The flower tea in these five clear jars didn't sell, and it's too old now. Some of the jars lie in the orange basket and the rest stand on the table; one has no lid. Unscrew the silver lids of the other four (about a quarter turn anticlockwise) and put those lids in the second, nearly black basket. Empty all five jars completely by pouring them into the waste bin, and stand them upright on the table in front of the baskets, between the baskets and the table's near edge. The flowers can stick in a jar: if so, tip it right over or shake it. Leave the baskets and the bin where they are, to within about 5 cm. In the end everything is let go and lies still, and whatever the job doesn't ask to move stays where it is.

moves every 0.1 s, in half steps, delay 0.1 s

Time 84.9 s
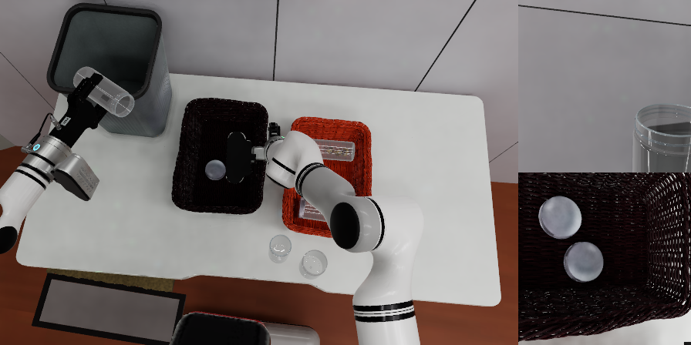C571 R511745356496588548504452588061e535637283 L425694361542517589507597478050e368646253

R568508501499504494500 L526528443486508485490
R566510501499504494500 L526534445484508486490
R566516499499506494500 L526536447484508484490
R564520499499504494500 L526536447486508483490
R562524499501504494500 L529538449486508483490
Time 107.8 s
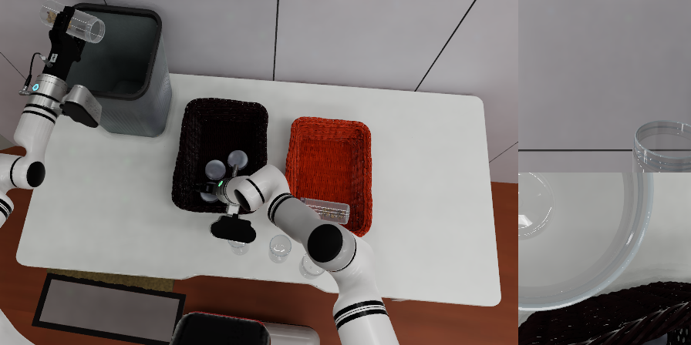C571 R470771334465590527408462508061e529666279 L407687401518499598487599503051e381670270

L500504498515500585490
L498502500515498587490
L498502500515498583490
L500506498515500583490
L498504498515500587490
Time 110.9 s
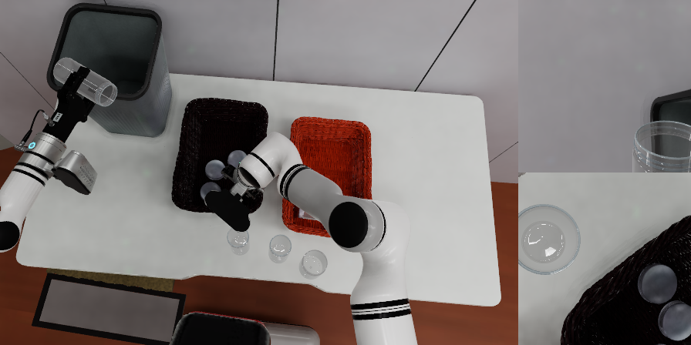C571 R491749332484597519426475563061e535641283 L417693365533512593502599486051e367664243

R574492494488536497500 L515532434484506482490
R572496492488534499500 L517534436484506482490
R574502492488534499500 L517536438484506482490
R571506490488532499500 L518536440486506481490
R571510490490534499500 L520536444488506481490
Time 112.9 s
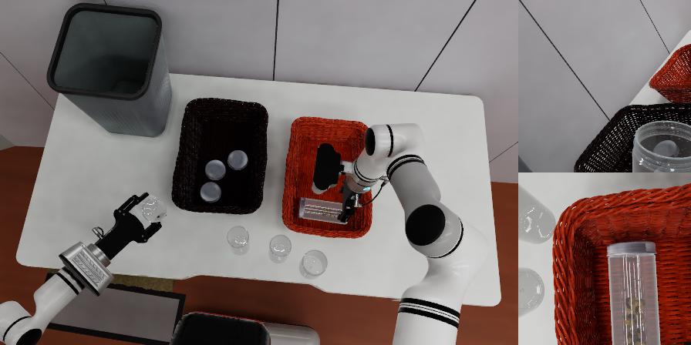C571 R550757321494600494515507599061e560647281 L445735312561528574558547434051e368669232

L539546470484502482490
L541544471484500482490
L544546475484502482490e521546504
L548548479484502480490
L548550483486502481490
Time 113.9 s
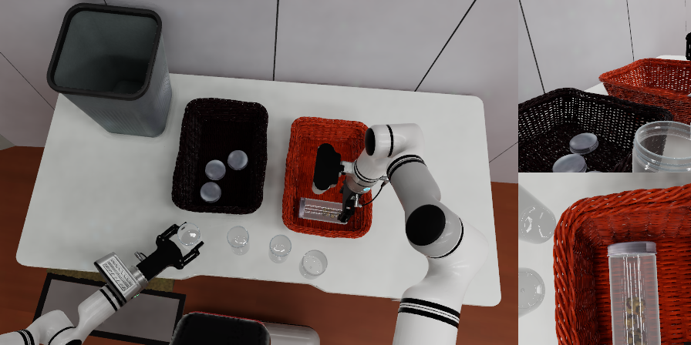C571 R550757321494600494515507599061e560647281 L464757303571527565565509425051e377688238

L524512495495502492490
L518510496497502494490
L518514496497500494490
L518514498497500494490
L516512496495502494490
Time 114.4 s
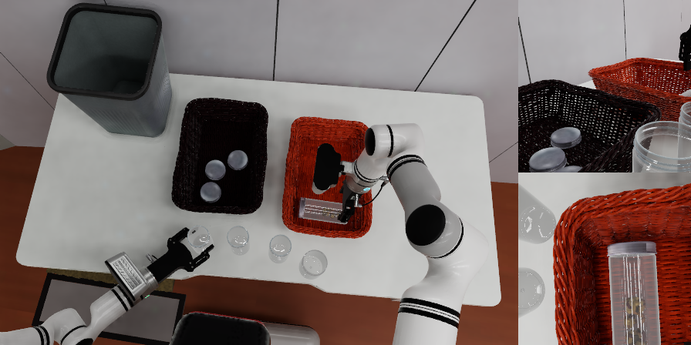C571 R550757321494600494515507599061e560647281 L468760302573526564565502424051e381693240

L510506497
L506506499
L504512498
L504514498
L504508498500500498514
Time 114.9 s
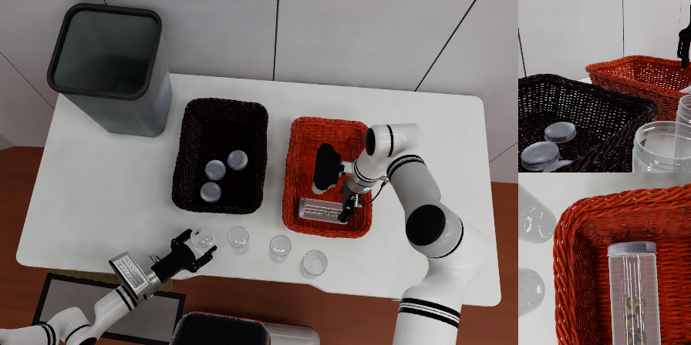C571 R550757321494600494515507599061e560647281 L469763302573526563565500424051e383694241

L504504498502500498512
L504502498502500500510
L504502498
hold
hold
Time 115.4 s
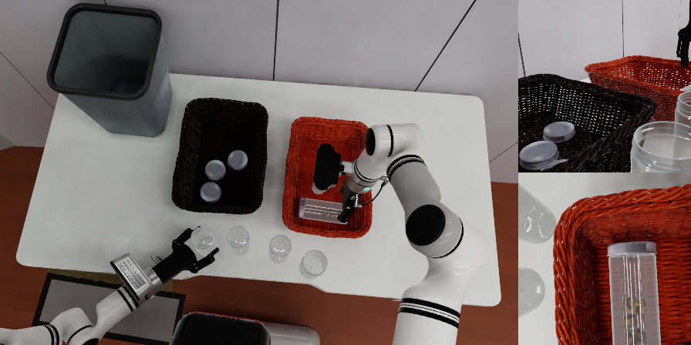C571 R550757321494600494515507599061e560649281 L469764302573525563565501424060e385696241

hold
R500524500
R500550500
R495564494
R493564493
R493550493
R495538492
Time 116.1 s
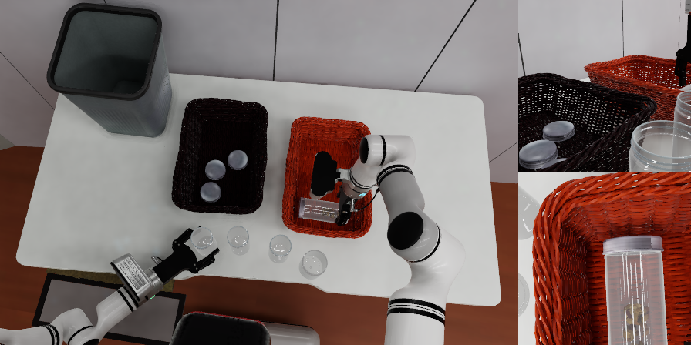C571 R549768322494600494515507599061e557658281 L469764302573525563565501424060e385696241

R498522496
R495512494
R496504498500500500472
R498502500500500500472
R500500500500500500483
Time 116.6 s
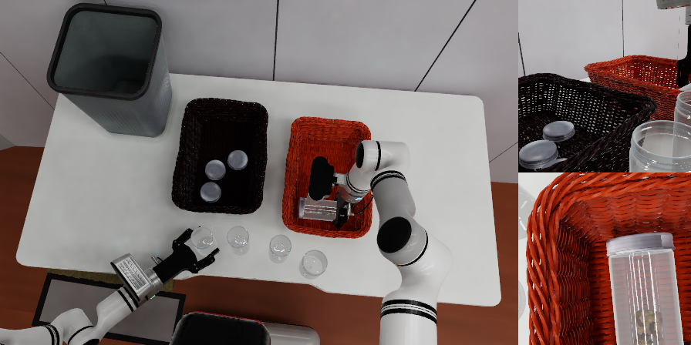C571 R549773321494600494515507599052e555663280 L469764302573525563565501424060e384696241

R500500498500500500483
R500500500500500500483
R502480502 L487492489
R500462498 L474486479
R505450510505504508490 L458480466
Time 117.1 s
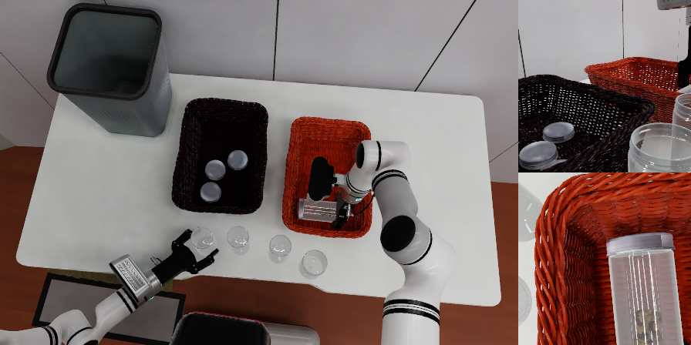C571 R548769320493600493515508599052e559659280 L468762300573525563565500424060e382693240

R505448511510510517490 L452476461498500500500
R499442510511518525490 L455462477491498493500
R493436509511520527490 L463448492485496488500
R477442511513520525490 L472438503482496484500
R461452510511520523490 L476440505480494484500
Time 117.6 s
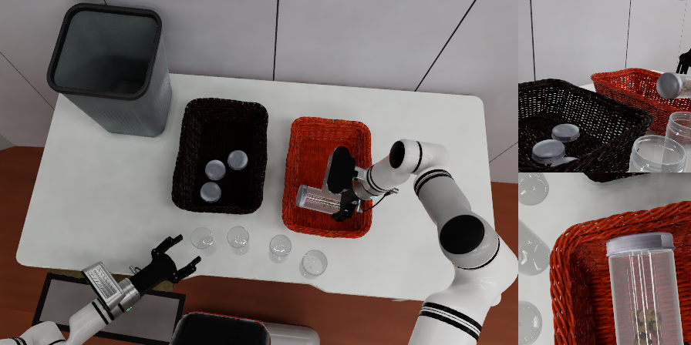C571 R546757322475597503525504597052e571647277 L460752295574524563566489426060e375685238

R449462512510516519490 L492444517480494484500
R445470512510516517490 L505448528478492480500
R439474511508514515490 L520456540478492480500
R439476511507514513490 L531466543480492482500
R435476511507512513490 L537472544480494482500
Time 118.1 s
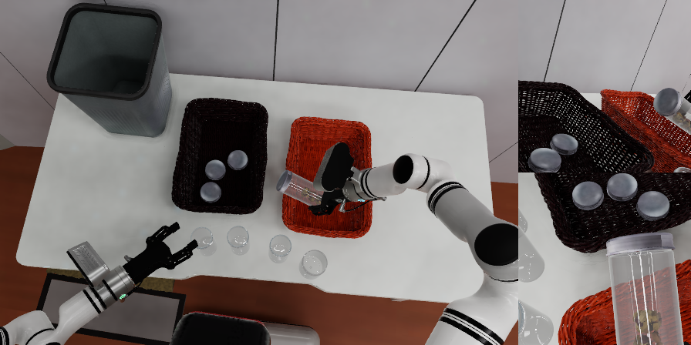C571 R529748324460590516540502591052e577640273 L462739303573524564567461437060e371676243

R437478511507512513490 L541478544480494480500
R437480511507512513490 L547478545482494482500
R435480509507512513490 L549480543480492482500
R435482509505512511490 L549480543480492480500
R437484509505512511490 L546484539482494482500
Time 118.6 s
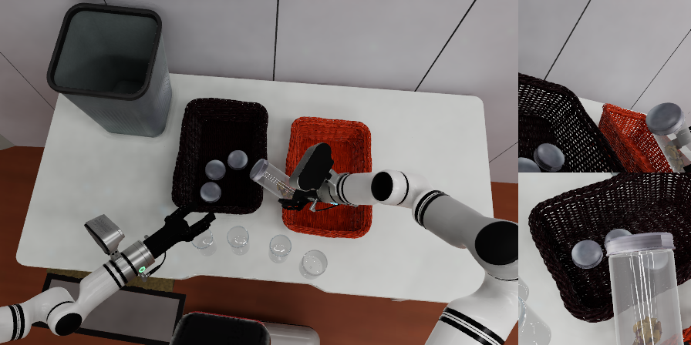C571 R513743327452584526551503586052e576638273 L472734315572524565563439452060e374679248

R458488507505506508490 L533488523489498489500
R466492502505504506490 L528490517491498489500e510518503
R464490506503508508490 L525490523489496489500e512520503
R462490502503506508490 L522492522489494489500
R470492503503504506490 L522494516491496491500
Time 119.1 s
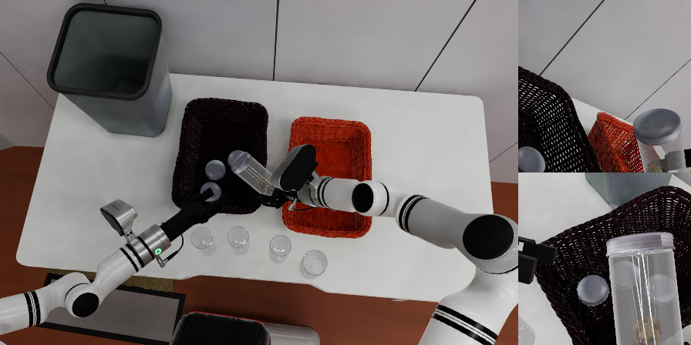C571 R503741328448579533557503582052e573637275 L479731321572523566558428462060e377683251

R476494501502502504490 L519492512491498493500
R480494502502504504490 L513492511493498495500
R482494500 L511492507495498494500
R482494500502502502490 L509494507495500494500
R482494502 L509494507495500494500
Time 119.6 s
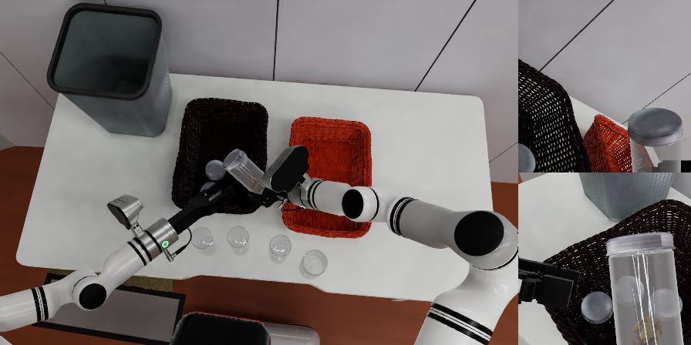C571 R499740329447577535559503581052e571636276 L482730324572523566554422468060e379685252

R484496502500502504490 L507494509496498496500
R488496501 L507496505
R496498500 L506496501
hold
hold
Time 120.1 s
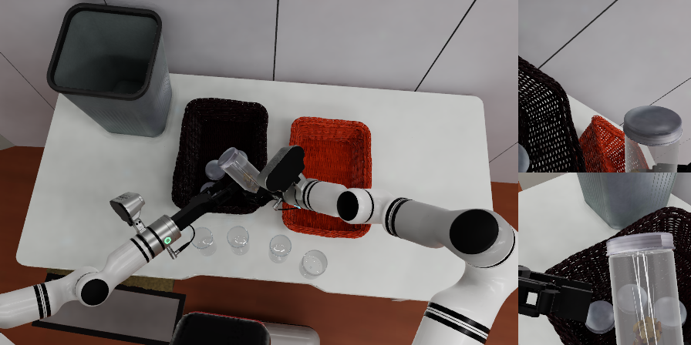C571 R497739329446576536560504580052e570636277 L483729325571523566553421470060e380687253

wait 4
L516508514504496498500
L531514529506492497500
L542512532504496498500
L540508534
L531504529
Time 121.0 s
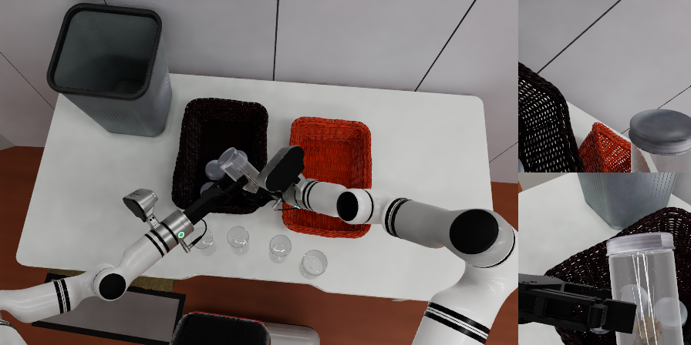C571 R496739329446576536560504580052e569636277 L490732331570521569554421470060e386692256

L524504520
L513502511
L507500505
L502500502500498500473
L500500502500498500473
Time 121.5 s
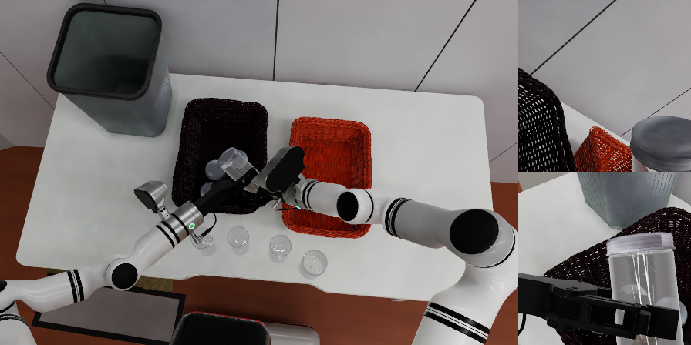C571 R496739329446576536560504580052e569636277 L493733334570521569554421469052e390693259

L500500500500498498482
L500500500500500498483
L500500500500500500483
L500500500502500500483
R500500500500500500514
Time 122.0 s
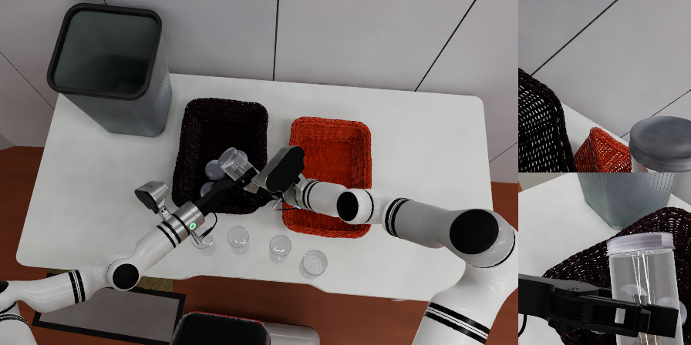C571 R496739329446576536560504580052e569636277 L493732334570520569553421470051e390694259

R500500500500500500511
R500500500500500500509
hold
hold
hold
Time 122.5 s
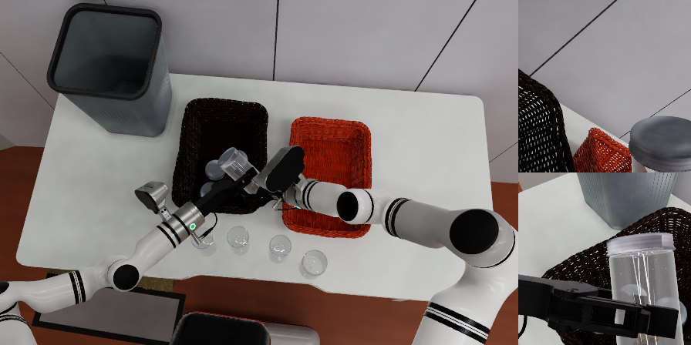C571 R496739329446576536560504580061e570635276 L493732334570520569553421469051e390694259

hold
R513480491500502498500
R528462481
R536448482497508494500 L500500500527508529490
R540448482495514490500 L500500500554516556490
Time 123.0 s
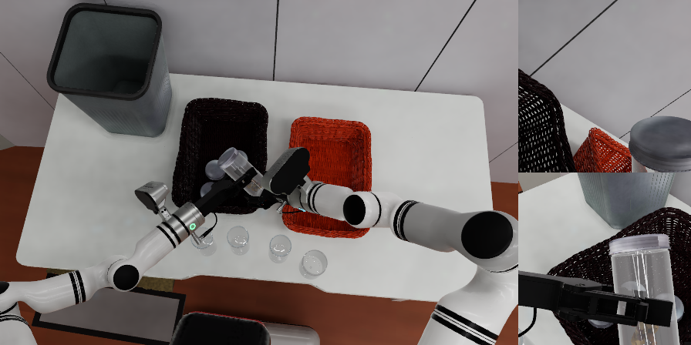C571 R502734325449578536563505578061e568627274 L493733334569520569560430461051e390693259

R517436490495516487500 L500496500561518560490
R504434496492520483500 L500496502561518558490
R488452501499508488500 L500496502534510535490
R476468505497506490500 L498496504527508527490
R478476504493512491500 L500498502536510534490
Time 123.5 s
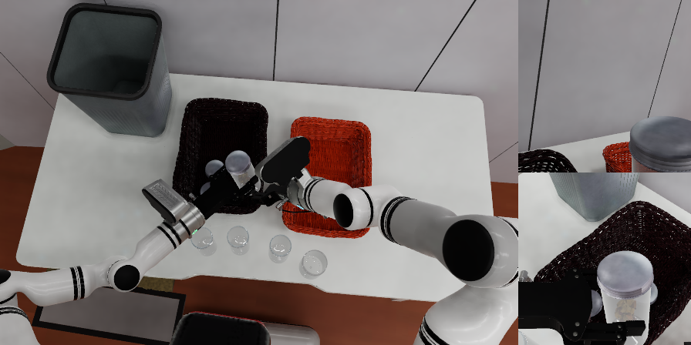C571 R504722324464586537574503567061e553607269 L493733334569520569572484433051e390690264

R469470507497508490500 L500498502534510533490
R480482504495506492500 L498498502525508525490
R482486502497504494500 L498498502523506524490
R488490501497506494500 L500498500522506522490
R486490502497504494500 L502498500520506520490
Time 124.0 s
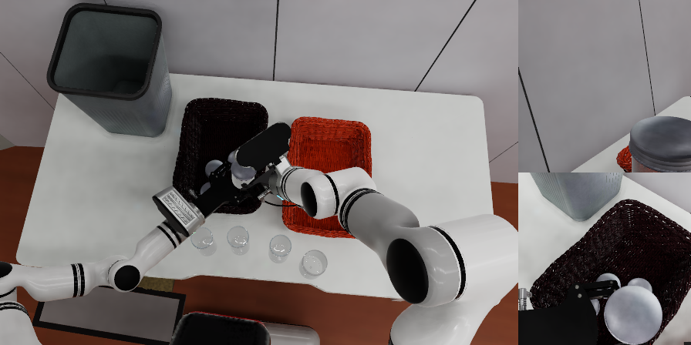C571 R498716325472589537579500561061e539602266 L493733334569520569566520428051e391689267

R488490503497502494500 L500498500520506520490
R490492501498502496500 L498498502518506518490
R492492501498504496500 L500498500518506518490
R494494501 L498498502514504515490
R496498500 L500498500507502505490
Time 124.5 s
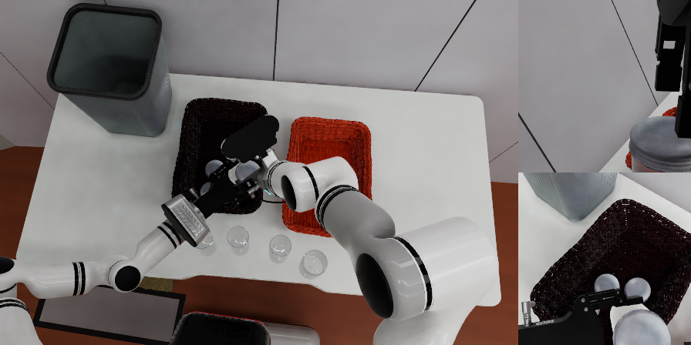C571 R496714326476590536581499559061e533600264 L493733334569521569558542430051e391688268

hold
hold
hold
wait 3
R497516508498500498500
R494532515496500498500
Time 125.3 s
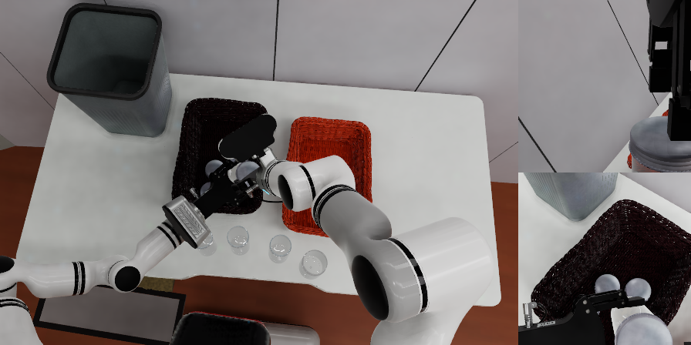C571 R496715327476590535581498559061e532601264 L493732334569520569557543430051e391687268

R495526507
R496522502
R491522509
R494516505
R498506500500500502475
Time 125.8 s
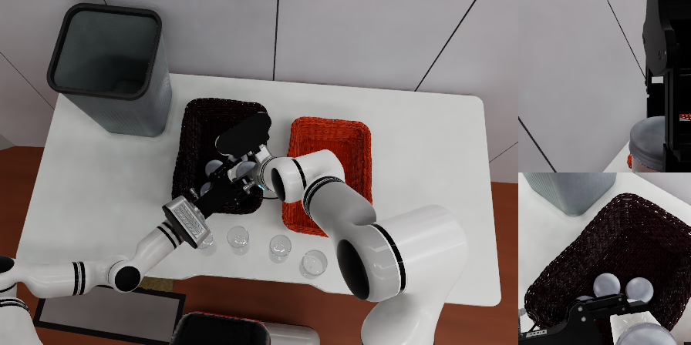C571 R494721329477591534581499559061e530605268 L493732334569520569557543430051e391687268

R498500500500500502475
R500500502500500500484
R500500502500500500484
R500500502500500500484
R500500502512458485490
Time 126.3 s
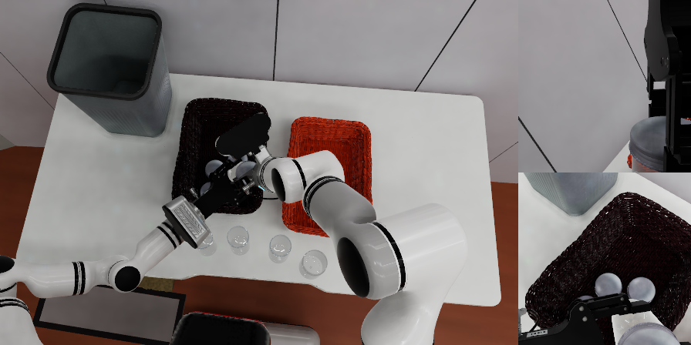C571 R494721329476591534581500559054e531606269 L493732334569520569557543430051e391687268

R500500502523414469490
R502500500526404463490
R502500500526406463490
R500500500524404465490
R500500500524404465490
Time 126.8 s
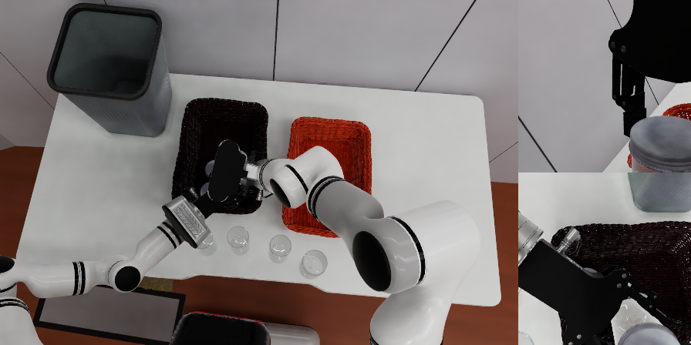C571 R494721329476591534501465594054e535607270 L493733334569520569558543430051e391687268

R502498502524406465490
R502498502524406465490
R502496500518438476490
R502492500509470489490
R505476493504486496490
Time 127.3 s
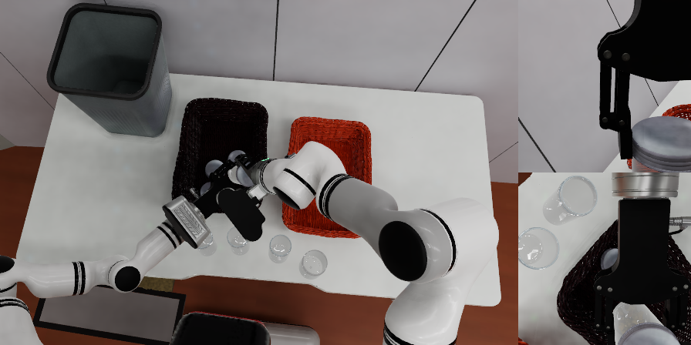C571 R494721328476591534437459566054e541609272 L493732334570520569557543430051e391687268

R511460487
R507472491
R500488500
hold
hold
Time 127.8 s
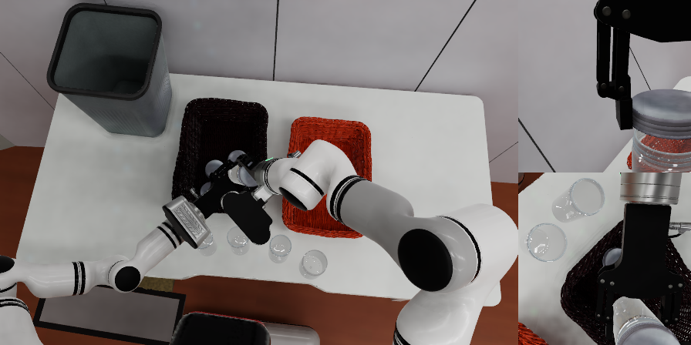C571 R496716327476591534434459563054e544606269 L493732334570520569557543430051e391687269

hold
L480496520505498506490
L464492538509496511490
L453482551514492515490
L453478549514494517490
L457466545514494515490
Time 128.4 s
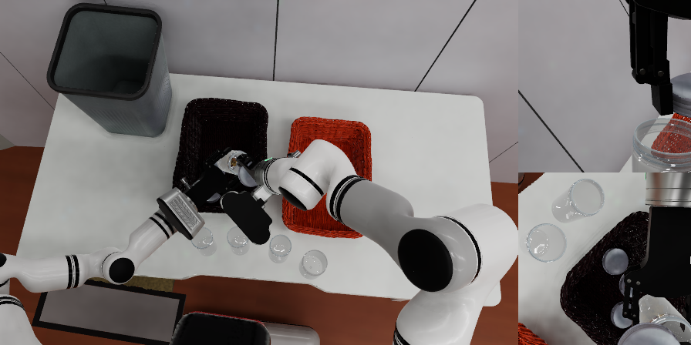C571 R496715327476591534434459563054e544606269 L485730343565520573555553436051e389682270

L458460543514494515490
L464454540511494513490
L464450540511494513490
L466446538511494511490
L466446536511492511490
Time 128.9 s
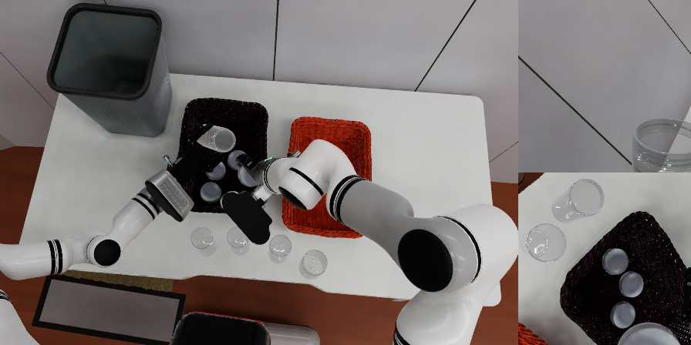C571 R496715327476591534434459563054e544606270 L477720352559520578551565444051e386673273

L467444534511494513490
L469444533511494513490
R493524507500504500490 L465442534511494511490
R485548512498508500490 L467442532511494511490
R481564510496510500490 L465444534511492513490
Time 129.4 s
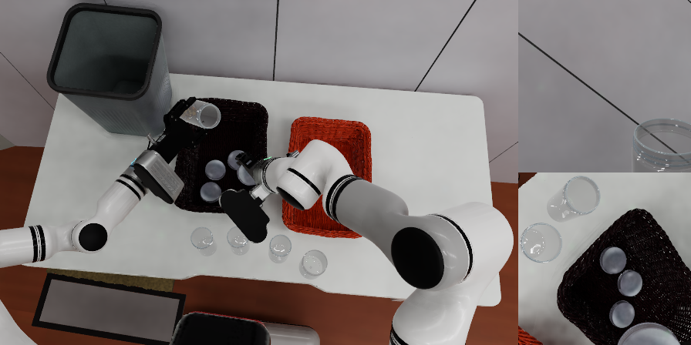C571 R494719328477591534437459566054e541609271 L467705361551519584546577455051e383660276

R481568512496512500490 L465444532511492511490
R481570512496510500490 L463448532511494513490
R479568512498510500490 L459450533511494513490
R483568510496512500490 L456456535509492513490
R481568508496510500490 L450462538509492513490
